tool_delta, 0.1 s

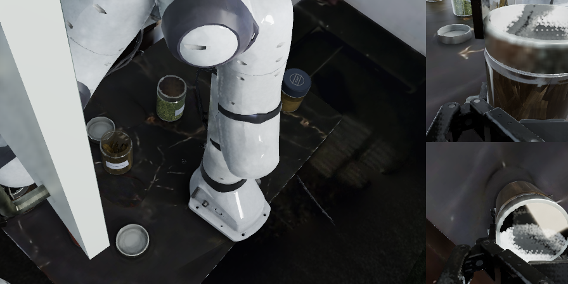R -323 900 395, 0 100 0, 20 0 -98, 78. L -311 969 400, 88 30 37, 39 0 -92, 81. Camera 1004, 13 85 51, 99 -15 0

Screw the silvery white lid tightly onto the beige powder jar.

R500500499500500502459 L500500500500500500507
